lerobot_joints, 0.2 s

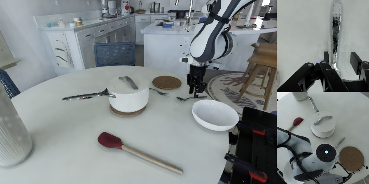R joints -15 19 -9 -142 6 159 -78, 420 -206 36, -3 -1 -100, -74 68 2, 42. Camera 281 493 445, 50 -70 -51, -82 -57 -2
{"j1.pos": -15.2, "j2.pos": 18.6, "j3.pos": -9.3, "j4.pos": -141.7, "j5.pos": 6.3, "j6.pos": 159.3, "j7.pos": -78.0, "grip.pos": 48}

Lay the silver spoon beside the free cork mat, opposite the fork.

{"j1.pos": -17.3, "j2.pos": 22.0, "j3.pos": -7.0, "j4.pos": -141.1, "j5.pos": 9.1, "j6.pos": 163.2, "j7.pos": -80.0, "grip.pos": 48}
